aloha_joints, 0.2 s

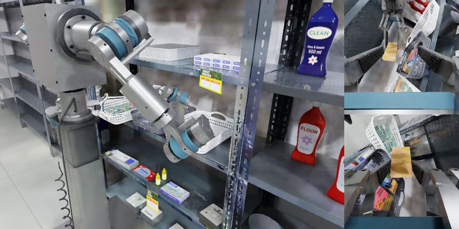R joints 120 -56 -131 -106 81 43 -113, 373 12 176, 33 88 -35, 33 23 91, 51. L joints 49 73 58 -106 74 106 -52, 272 45 141, 83 -55 3, -21 -37 -91, 84. Camera -352 -954 551, 65 67 -37, 72 -69 1
[0.863, 1.272, 1.004, -1.846, 1.284, 1.846, -0.908, 0.90, 2.102, -0.985, -2.285, -1.852, 1.407, 0.755, -1.967, 0.55]

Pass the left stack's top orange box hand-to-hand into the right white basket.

[0.863, 1.272, 1.004, -1.846, 1.284, 1.846, -0.908, 0.92, 2.042, -1.079, -2.175, -1.846, 1.249, 0.776, -1.780, 0.47]
